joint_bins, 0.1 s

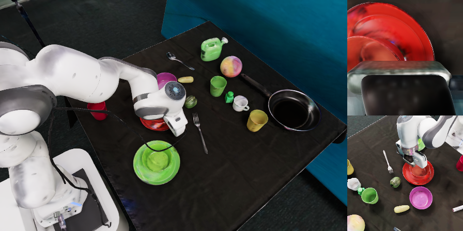R joints -6 6 3 -138 24 142 24, 488 -2 42, 0 24 -97, 1 -97 -24, 2. Camera 230 -435 860, 31 44 -84, 82 -57 0

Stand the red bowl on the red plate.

128 128 128 128 128 128 128 0
